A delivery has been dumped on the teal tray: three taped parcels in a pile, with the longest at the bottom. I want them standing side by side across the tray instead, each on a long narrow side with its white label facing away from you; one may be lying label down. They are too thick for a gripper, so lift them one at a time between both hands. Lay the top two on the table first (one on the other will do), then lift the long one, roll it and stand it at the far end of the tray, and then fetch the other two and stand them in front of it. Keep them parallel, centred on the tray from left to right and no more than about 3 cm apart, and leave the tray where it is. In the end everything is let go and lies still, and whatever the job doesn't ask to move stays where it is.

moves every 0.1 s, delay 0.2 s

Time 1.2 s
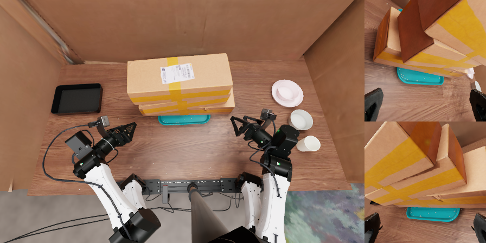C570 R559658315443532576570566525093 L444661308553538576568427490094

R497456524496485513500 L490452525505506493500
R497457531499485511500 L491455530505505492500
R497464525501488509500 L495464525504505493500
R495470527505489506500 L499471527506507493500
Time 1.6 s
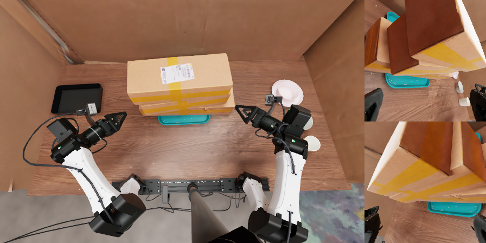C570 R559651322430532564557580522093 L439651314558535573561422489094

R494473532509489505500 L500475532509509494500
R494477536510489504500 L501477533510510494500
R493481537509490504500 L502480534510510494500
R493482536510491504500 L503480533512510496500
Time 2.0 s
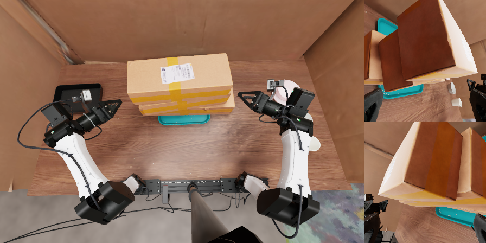C570 R559646333423527558549583527093 L437646325564529571555418484094

R493482534510492503500 L504481531512510496500
R494484521506493503500 L505483519508508496500
R495484518506494503500 L505483516507506497500
R495483518508494502500 L504482515509505499500
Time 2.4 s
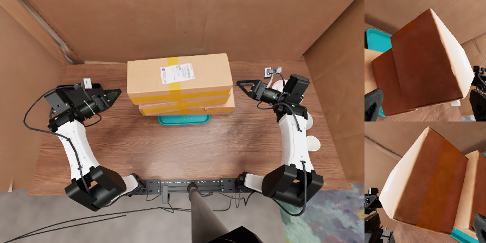C570 R559646345419520555545581537093 L436646336571522567551419473094

R494484518507494502500 L505483515508505499500
R494486516505495502500 L505487513505505497500
R495486513505495501500 L504488511504504498500
R495485511505496501500 L503488509504504498500
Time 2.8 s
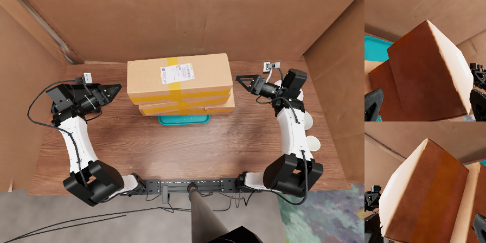C570 R559646351417517553543580542093 L436645341572517567550420466094

R496485511506496501500 L504486508505504499500
R496486511505496501500 L504485509506504500500
R496486511505495501500 L504485509506504500500
R495486509505496500500 L503485507506504500500
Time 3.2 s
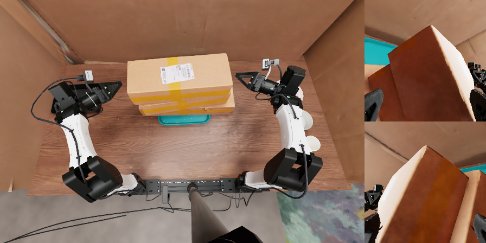C570 R558646355416515552541580544093 L436645345574516566548420465094

R495486506505496500500 L503486504505503500500
R496485503505497500500 L503486502505503500500
R496485503505497500500 L504486501505503500500
R496486503504497500500 L505487500505503500500
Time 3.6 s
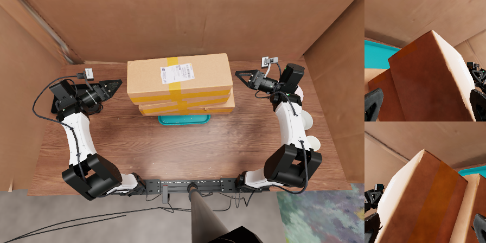C570 R558646357415515551541580545093 L436645346574515566548420464094

R496487503504497500500 L505488499504503500500
R497490501504497500500 L504491499503503500500
R498495500 L502492499503502501500
R499498501 L501494500
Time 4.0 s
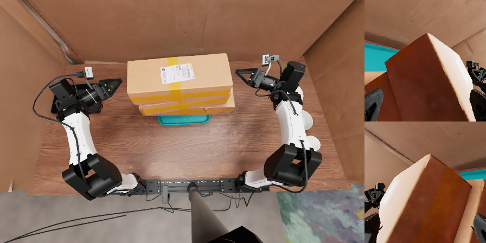C570 R558643357415513550540578548093 L436644347575513565547421462094

L501497500
hold
hold
hold
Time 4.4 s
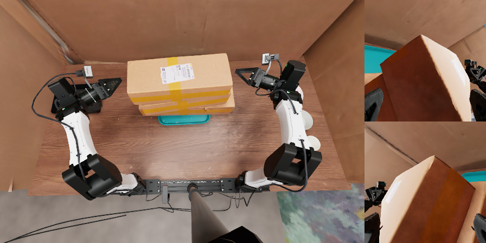C570 R557642357414512549539578549093 L437642347576512564547421460094

hold
hold
hold
hold
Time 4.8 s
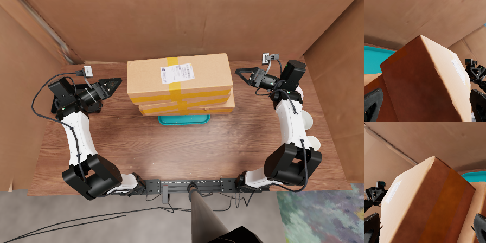C570 R557642357414512549539578549093 L437642347576512564547422459094

R488495497 L514495499
R476491495 L527491499
R468491493 L537492497
R469492491498503500500 L538496495495497497500
R469496484497499502500 L535501492493501495500
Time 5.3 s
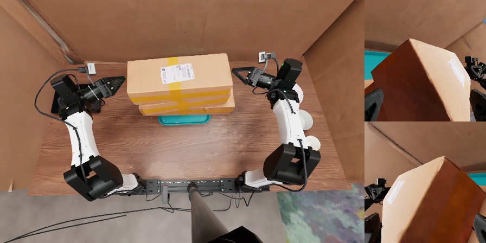C570 R552640358412511546537576553093 L442639348577511563548426454094

R468501480494495503500 L534506489490505493500
R467499472493489504500 L535502483492511492500
R460494463494482505500 L542497475493518491500
R464478462499482504500 L539482473498518493500
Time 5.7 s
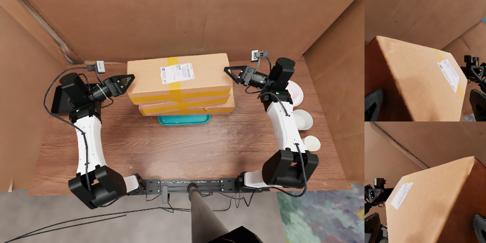C570 R545637357413511547538575553093 L450636347576511564549426455094

R467462461504483503500 L536466472503518495500
R468450450505483503500 L540455462504518495500
R468452450506482503500 L540457462505519495500
R467454451508481503500 L539460463506519496500
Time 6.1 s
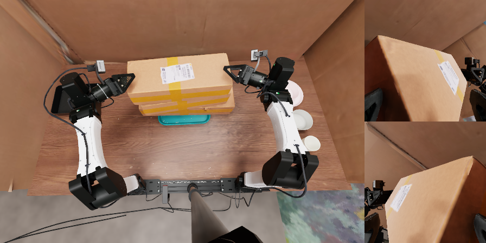C570 R545637357414512549539577550094 L451635347575513565549423458094

R468447443509480504500 L542453455507521496500
R468454445508480504500 L542458457507521496500
R467456446508480504500 L541460459508521496500
R470462436504481504500 L544464449505521495500
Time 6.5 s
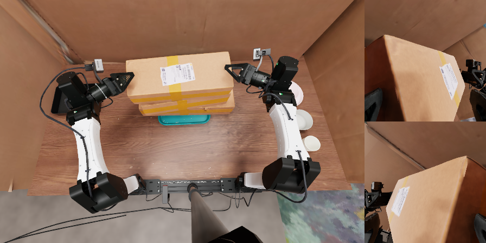C570 R545632355415512551541577550094 L451632345574513566549423460094

R470468439502480504500 L543468451504521495500
R472470428500481504500 L546468441502521494500
R470476436501480504500 L544471447504522494500
R469480441502479505500 L543474452505523494500
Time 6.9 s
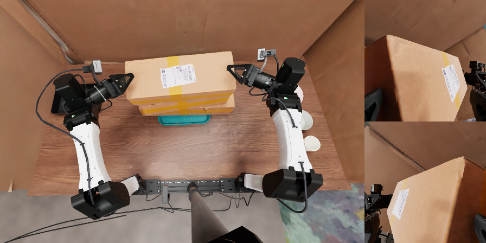C570 R546627348417513554543577548094 L452628340572515568550422464094

R471484435499480505500 L544477446502522494500
R475488424495482505500 L546481436498520492500
R473485430498481505500 L545476441502521493500
R470478442504479505500 L542473451507522494500
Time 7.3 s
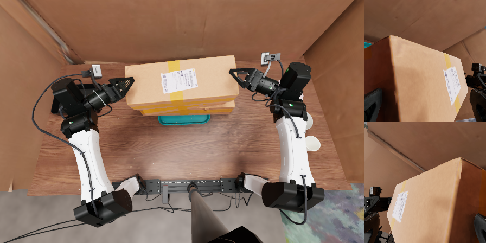C570 R547627341419517556545580540094 L454628334570519568550419470094

R471483438500480506500 L542479449503521492500
R475488428495483507500 L544481440499520491500
R474482432499482507500 L543478443501520491500
R474478429501483507500 L543475441503520491500
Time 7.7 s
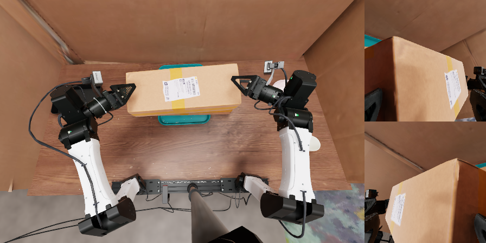C570 R549627333422522559548581533094 L456627326568523569552418476094

R474484426497483508500 L543478439501519490500
R476490422494485509500 L544482435498517489500
R473484435500482510500 L541476446504518489500
R473486437500483511500 L541478447504518488500
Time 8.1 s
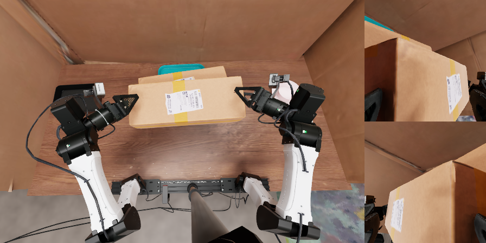C570 R551627321427528563552583522094 L459629315566530569553416486094

R474502440495483513500 L540493450499518486500
R474511439493484513500 L540505449496517485500
R472503449498482514500 L537500458500518485500
R470506459500481515500 L535506467500518484500
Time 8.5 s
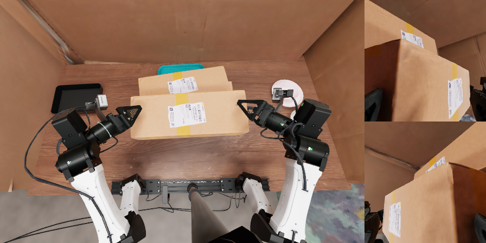C570 R553632311432536564554583511094 L461632306563536569555417493094

R469511465500482517500 L534512474500518483500
R469511467499482518500 L533511475499517482500
R469512470498483518500 L533512478499517481500
R469514473498483519500 L533514480500517481500
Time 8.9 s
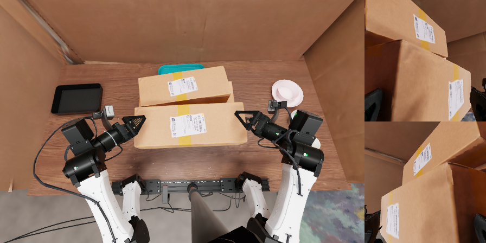C570 R553643307433542561556583505094 L462643303562542567556417500094

R469513475498483519500 L533513481500517481500
R469515476497483519500 L533515482499517481500
R469517476497483519500 L533516483499516480500
R468515476497484519500 L532514483499515480500
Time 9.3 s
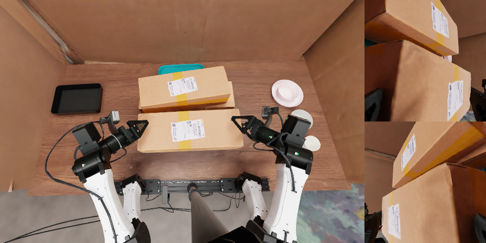C570 R553653306433544559556583501094 L462653302562545564555417504094

R468516476497484519500 L532516482498515480500
R468515477497485520500 L532515483498514480500
R468514477496485520500 L532514484498514479500
R467503477498485521500 L531502484500514479500
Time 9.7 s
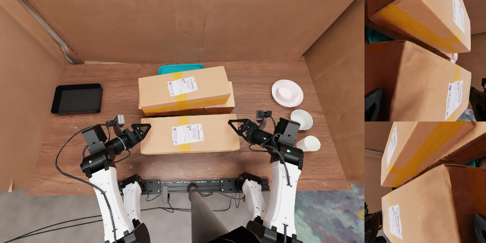C570 R554667306433548556556583496094 L462667302563549560555417510094

R467499477498485521500 L531498484500514479500
R468498478498486521500 L532497486501514479500
R468499478497486522500 L531499486500513478500
R468498478497486522500 L531498486499513478500
